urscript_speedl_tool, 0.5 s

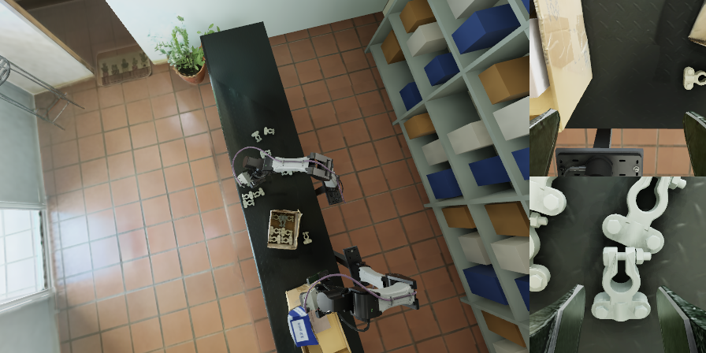R -67 1282 218, -46 83 -31, -57 -1 82, 50. L 210 1003 -277, -50 85 -14, -24 1 97, 87. Camera 1331, 0 98 18, 100 0 0

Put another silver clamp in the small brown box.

speedl(in_tool([0.002, 0.001, -0.001, -0.01, 0.00, -0.01]), a=5) # right
rq_move(107) # right
speedl(in_tool([0.000, 0.000, 0.000, 0.00, 0.00, 0.00]), a=5) # left
rq_move(0) # left
